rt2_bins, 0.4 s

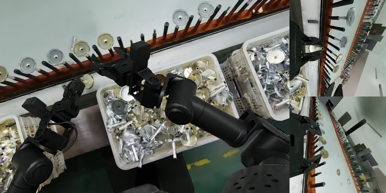R 466 -44 241, 83 43 -37, 22 -85 -48, 82. L 426 99 134, 80 -36 -49, -15 -90 41, 14. Camera 200 -118 827, 11 -3 -99, -31 -95 -1

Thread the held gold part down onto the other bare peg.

0 113 136 139 170 149 124 34 124 124 155 77 140 151 255
